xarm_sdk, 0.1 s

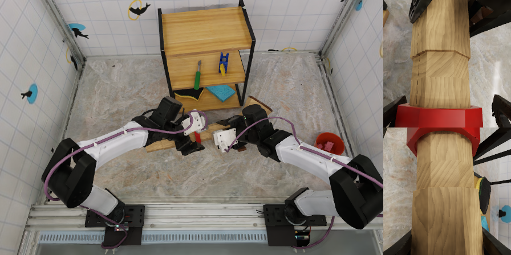R 275 -67 126, 48 65 -60, 68 16 72, 54. L 245 13 122, 15 -69 -71, -97 -24 3, 81. Camera -179 5 951, 49 3 -87, 0 -100 -4
right.set_servo_cartesian([274.5, -66.7, 126.2, 129.7, -21.1, 127.0])
right.set_gripper_position(477)
left.set_servo_cartesian([245.2, 13.5, 122.3, 177.9, -44.6, -74.5])
left.set_gripper_position(723)

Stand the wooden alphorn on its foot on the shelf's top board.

right.set_servo_cartesian([274.5, -71.5, 120.4, 131.3, -20.5, 125.9])
right.set_gripper_position(361)
left.set_servo_cartesian([241.2, 37.3, 122.5, 178.9, -42.5, -74.3])
left.set_gripper_position(730)
